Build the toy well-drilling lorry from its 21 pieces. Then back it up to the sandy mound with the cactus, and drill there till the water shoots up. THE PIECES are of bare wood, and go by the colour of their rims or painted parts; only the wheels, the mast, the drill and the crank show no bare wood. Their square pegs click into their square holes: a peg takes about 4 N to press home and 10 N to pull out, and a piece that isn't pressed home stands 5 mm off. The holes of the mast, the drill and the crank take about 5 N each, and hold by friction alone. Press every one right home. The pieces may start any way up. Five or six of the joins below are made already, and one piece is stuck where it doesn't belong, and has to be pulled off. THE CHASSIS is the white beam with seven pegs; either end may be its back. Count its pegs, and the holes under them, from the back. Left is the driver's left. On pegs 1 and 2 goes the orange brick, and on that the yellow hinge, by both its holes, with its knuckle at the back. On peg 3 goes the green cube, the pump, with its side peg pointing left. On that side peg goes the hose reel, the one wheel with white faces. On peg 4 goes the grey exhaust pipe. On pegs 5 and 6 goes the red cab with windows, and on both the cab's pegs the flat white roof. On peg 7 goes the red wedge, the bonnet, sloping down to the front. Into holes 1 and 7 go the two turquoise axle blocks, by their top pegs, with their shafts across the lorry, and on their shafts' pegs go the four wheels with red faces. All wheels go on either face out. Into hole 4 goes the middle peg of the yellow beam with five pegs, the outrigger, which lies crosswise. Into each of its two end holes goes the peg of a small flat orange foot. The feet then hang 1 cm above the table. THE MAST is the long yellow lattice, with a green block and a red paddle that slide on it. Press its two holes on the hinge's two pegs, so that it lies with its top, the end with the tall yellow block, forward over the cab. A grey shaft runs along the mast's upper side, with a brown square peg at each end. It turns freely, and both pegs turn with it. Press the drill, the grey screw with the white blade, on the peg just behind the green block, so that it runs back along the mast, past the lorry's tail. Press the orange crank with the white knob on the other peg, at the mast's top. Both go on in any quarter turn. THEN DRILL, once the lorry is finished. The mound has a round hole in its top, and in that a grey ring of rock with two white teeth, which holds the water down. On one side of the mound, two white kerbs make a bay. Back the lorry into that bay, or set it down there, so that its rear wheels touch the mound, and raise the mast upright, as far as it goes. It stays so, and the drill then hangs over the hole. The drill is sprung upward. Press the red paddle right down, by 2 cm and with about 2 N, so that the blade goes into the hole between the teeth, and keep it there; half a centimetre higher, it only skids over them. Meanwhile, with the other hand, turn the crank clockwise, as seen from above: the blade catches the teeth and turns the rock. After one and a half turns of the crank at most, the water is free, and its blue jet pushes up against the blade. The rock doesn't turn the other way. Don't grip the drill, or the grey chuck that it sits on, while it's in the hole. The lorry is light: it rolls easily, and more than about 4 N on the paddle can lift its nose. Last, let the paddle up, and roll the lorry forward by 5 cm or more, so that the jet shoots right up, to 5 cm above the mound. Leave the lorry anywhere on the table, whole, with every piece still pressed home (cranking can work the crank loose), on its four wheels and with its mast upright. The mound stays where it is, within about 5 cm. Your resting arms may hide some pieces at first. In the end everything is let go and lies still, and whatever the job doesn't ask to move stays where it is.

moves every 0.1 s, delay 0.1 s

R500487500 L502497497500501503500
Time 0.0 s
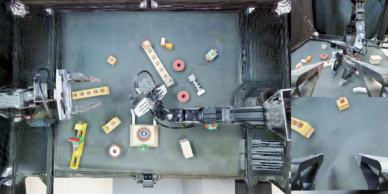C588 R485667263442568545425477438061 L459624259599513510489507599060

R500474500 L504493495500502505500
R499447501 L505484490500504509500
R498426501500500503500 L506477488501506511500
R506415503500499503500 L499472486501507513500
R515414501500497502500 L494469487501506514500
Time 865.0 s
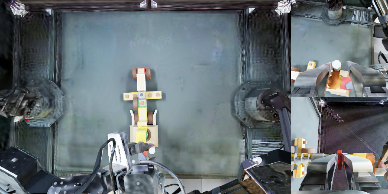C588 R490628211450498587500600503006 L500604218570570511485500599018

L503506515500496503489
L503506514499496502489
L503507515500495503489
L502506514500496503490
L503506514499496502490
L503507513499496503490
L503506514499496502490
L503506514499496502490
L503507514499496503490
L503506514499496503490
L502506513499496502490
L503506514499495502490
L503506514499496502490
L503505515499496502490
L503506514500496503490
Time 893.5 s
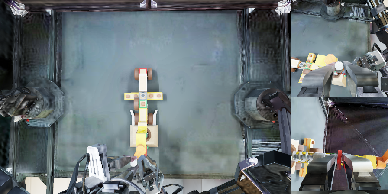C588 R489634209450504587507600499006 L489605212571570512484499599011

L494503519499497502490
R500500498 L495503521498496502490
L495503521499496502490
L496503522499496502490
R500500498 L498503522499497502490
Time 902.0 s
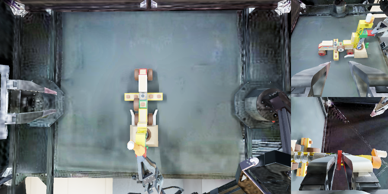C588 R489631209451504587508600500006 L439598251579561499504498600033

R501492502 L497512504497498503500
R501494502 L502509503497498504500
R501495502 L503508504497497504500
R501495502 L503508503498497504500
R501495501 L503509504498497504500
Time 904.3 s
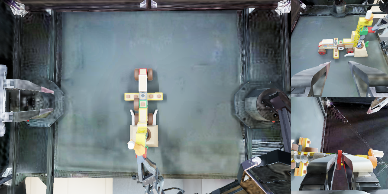C588 R489629209451504587507600499006 L436600251580560498504498600033

R500497501 L503508503498498504500
R500497501 L503508504498497504500
R500497501 L503508504498497504500
R500497501 L502507501498498503500
R500497501 L501507497498499503500
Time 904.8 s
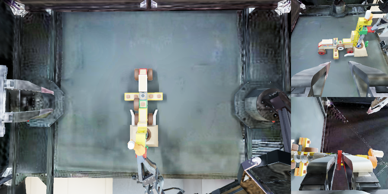C588 R489629209451504587508600499006 L436600251580560498504498600033

R500497501 L501506495498500503500
R501497500 L502507497498500504500
R500497501 L503507502498498504500
R500497501 L503508504498496504500
R500497502 L503508504499497504500
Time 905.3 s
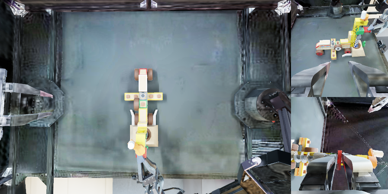C588 R489629209451504587508600499006 L436599249580559496507498600033

R501497500 L502508503499497504500
R500497501 L503508503498497504500
R500497501 L502508503498498504500
R500497501 L502508504498497504500
R500497501 L503508504498497504500
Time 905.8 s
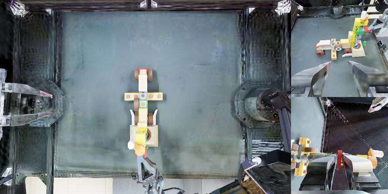C588 R489629209451504587508600499006 L436599249581559496507498600033

R500497501 L503509503498497504500
R500497501 L503508503498497504500
R500497501 L503508503498497504500
R500497501 L503509503498497504500
R500497500 L503509503498497504500
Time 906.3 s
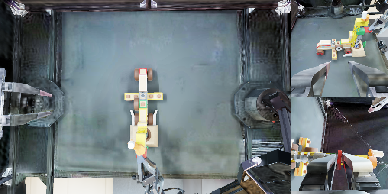C588 R489629209451504587508600499006 L436599249581559496506498600033

R500498501 L503508503498498504500
R500497501 L503507503498498504500
R500497500 L503509503498497505500
R500497500 L503508504498497504500
R501498501 L503508503498497504500
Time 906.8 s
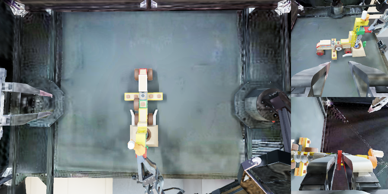C588 R489629209451504587508600499006 L436599249581559496506498600033

R500497501 L503508503498497504500
R500497501 L503508504499497504500
R500497501 L503508503499497504500
R500497500 L503508502498497504500
R500498501 L503508502498498504500
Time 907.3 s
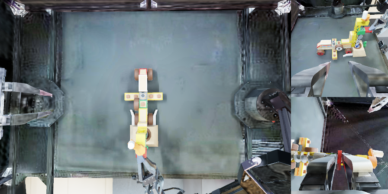C588 R489629209451504587508600499006 L436599249581559497506498600033

R500497501 L503508503498498504500
R500498501 L503508504498497504500
R500498501 L503507504498497504500
R501497500 L503508504498497504500
R500497500 L503508504498497504500
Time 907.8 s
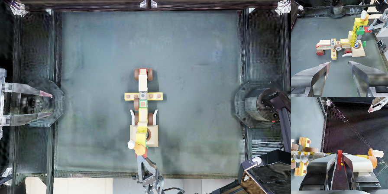C588 R489629209451504587508600499006 L436599249581559496507498600033

R500497501 L504507504498497504500
R500498500 L503508504499497504500
R500498501 L503508504499497504500
R500497501 L503507504499497504500
R500498500 L503508503498497504500
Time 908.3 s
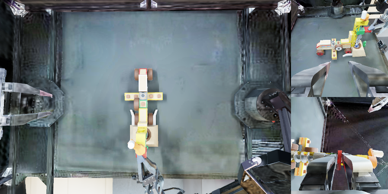C588 R489629209451504587508600499006 L436599249581559496506498600033

R500497500 L503508503498497504500
R500498500 L504507503498497504500
R500498509 L503507502498498504500
R500498516 L503508502498498504500
R499498521 L503508503498497504500
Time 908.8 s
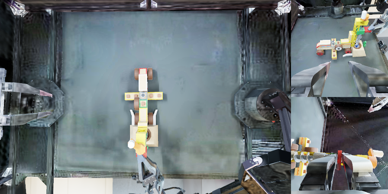C588 R490629210451505587508600499006 L436599249581559496506498600033

R498498524 L503508504498497504500
R499499524501500501495 L504508504498497504500
R499499523 L503508503498497504500
R499499522502499501495 L503508504499497504500
R499498522 L503508503499497504500
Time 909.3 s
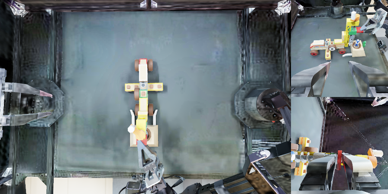C588 R490629220451504587508600500006 L436599249581559496506498600033

R499499522 L503508503498498504500
R499498522 L503509502498498504500
R499499514 L503508504498497504500
R498500506 L503508504498497504500
R499501499503499501495 L503507503498497504500
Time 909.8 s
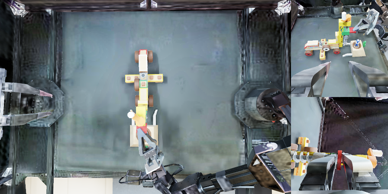C588 R490629229451503587508600501006 L436599249581559496506498600033

R499503496506499501495 L503507504498497504500
R499503495505499502495 L503508503498497504500
R499505496504499501495 L503508503498497504500
R498506496 L504508503498497504500
R499505495 L503508503498497504500
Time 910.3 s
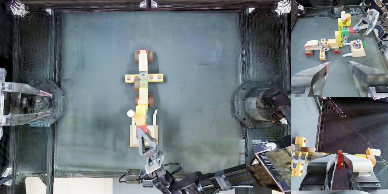C588 R490628229452500587507600504006 L436599249581559496506498600033

R498506496 L503508503499498504500
R498506496 L503508503499498504500
R499506495 L503508502498498504500
R498506496 L503508503498497504500
R498506495 L504508503498497504500
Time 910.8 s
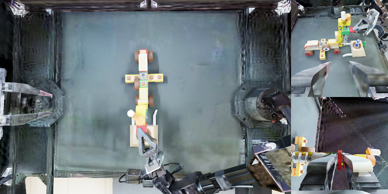C588 R490628229452500587507600504006 L436599249581559496506498600033

R499506496 L503508503498497504500
R498506496 L503508503498497504500
R499506495 L503508502498498504500
R498506496 L503508503498498505500
R499506496 L503508503498498504500
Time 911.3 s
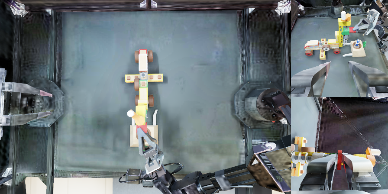C588 R490628229451500587507600504006 L436599249581559496506498600033

R499506496 L504507504499497504500
R498506496 L503508504499497504500
R498506496 L503507503498497504500
R498506496 L504507502498497504500
R499506496 L504508503498497504500
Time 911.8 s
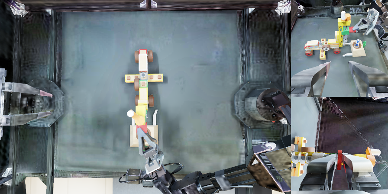C588 R490628229451500587507600504006 L436599249581559496506498600033

R498506496 L504507502498498504500
R499504496 L503508503498497504500
R499504497 L503507504498497504500
R499504497 L503508504498497504500
R500500498500500500494 L503508504498497504500
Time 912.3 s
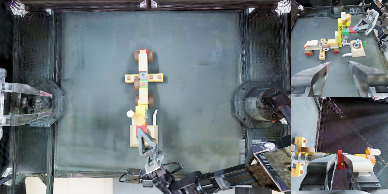C588 R490629229451499587507600505006 L436599249581559496506498600033

R500498501 L503508504499497504500
R500498501499500500525 L504507504499497504500
R500498501499500500525 L503507503498497504500
R500498500499500501518 L503508502498498504500
L503508502498498504500
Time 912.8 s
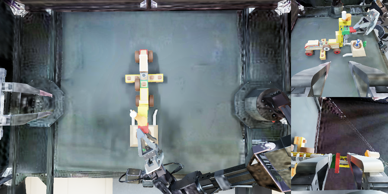C588 R490628229451499587508600505029 L436599249581559496506498600033

L503507503498497504500
L503508504498497504500
L504507504498497504500
L503508503498497504500
L504507504498497504500
